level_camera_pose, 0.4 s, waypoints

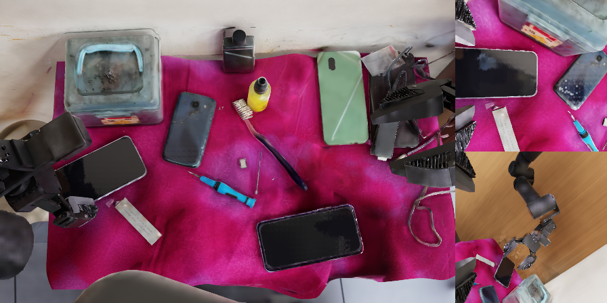R 163 618 157, -96 20 -19, -2 64 77, 82. L -230 875 167, 30 94 16, 47 0 -88, 76. Camera 912, 0 97 23, 100 0 0
R541654289404520481498564577082 L443719292530594516547500412076

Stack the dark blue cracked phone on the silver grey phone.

R541654289404521481498564577082 L476719299531586541579501439076
